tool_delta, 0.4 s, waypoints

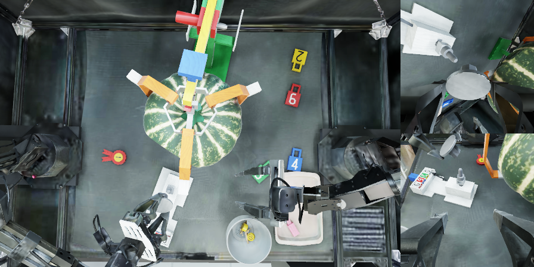R 97 666 -81, -90 43 2, 2 0 100, 61. L -96 682 -122, 31 67 67, -21 -64 74, 54. Camera 853, 0 100 9, 100 0 0

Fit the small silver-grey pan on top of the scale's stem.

R499496499501500500501 L497508515533527436489
